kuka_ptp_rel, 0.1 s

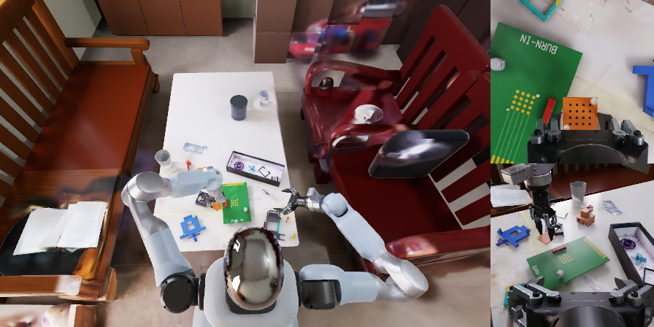R joints -52 17 11 113 47 -25 -39, 433 -162 212, 36 72 -60, 89 -45 0, 103. L joints 135 63 -73 -90 -7 -9 50, 470 146 66, 0 0 -100, -41 91 0, 53. Camera -90 32 1383, 53 -3 -85, -3 -100 2

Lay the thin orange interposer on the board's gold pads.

L: PTP_REL {A1 0.54, A2 2.18, A3 -0.62, A4 1.76, A5 0.80, A6 -2.51, A7 -0.01}
L: GRIP(11.4)
